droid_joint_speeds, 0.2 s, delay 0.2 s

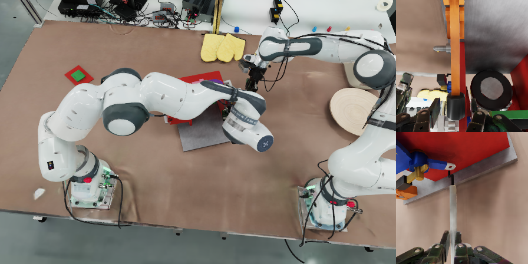R joints -12 48 45 -98 -6 112 -62, 458 -177 65, -52 21 -83, 85 16 -50, 9. L joints -68 43 -15 -86 65 100 53, 329 -84 152, 76 28 -58, -33 94 2, 44. Camera -283 28 1110, 44 3 -90, 9 -100 1

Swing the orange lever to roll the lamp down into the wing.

[0.00, 0.00, 0.00, -0.01, 0.00, 0.00, 0.00, 1.00, -0.01, 0.01, 0.03, 0.01, -0.01, 0.01, 0.01, 0.49]
